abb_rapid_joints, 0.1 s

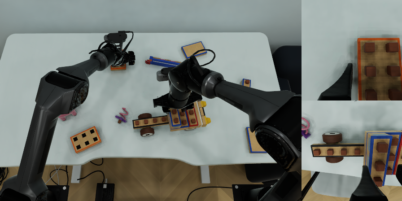R joints 38 110 -71 0 53 29, 277 -79 149, -2 0 -100, 15 -99 -1, 45. L joints -21 152 -111 30 28 -50, 556 135 17, 51 3 -86, 7 -100 0, 85. Camera -3 6 854, 40 -1 -92, 0 -100 1
T_ROB_R: MoveAbsJ [38.3,110.5,-70.7,0.2,53.2,29.5], vmax, fine, tool0;
T_ROB_R: g_MoveTo 44.8;
T_ROB_L: MoveAbsJ [-21.1,152.0,-110.7,29.8,28.2,-50.1], vmax, fine, tool0;
T_ROB_L: g_MoveTo 85.2;

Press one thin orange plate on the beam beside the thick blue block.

T_ROB_R: g_MoveTo 45.5;
T_ROB_L: MoveAbsJ [-21.2,152.1,-110.7,30.1,28.7,-50.3], vmax, fine, tool0;
T_ROB_L: g_MoveTo 85.7;
